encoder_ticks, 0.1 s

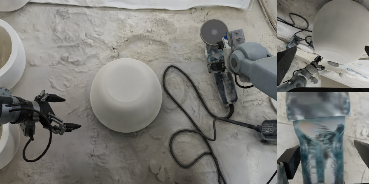R joints -16 45 -64 56 100 -25 13, 493 -391 20, 27 0 -96, -3 -100 -1, 79. L joints 15 -38 50 -82 134 -22 -46, 410 104 212, -5 -69 -72, 90 29 -34, 101. Camera 91 -2 1461, 26 -7 -96, -25 -97 0
1864,2556,1322,2688,3183,1760,2193,79,2218,1619,2617,1117,3569,1795,1522,101

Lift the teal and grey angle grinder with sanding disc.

1862,2557,1321,2688,3183,1757,2189,80,2218,1619,2617,1117,3569,1795,1522,101
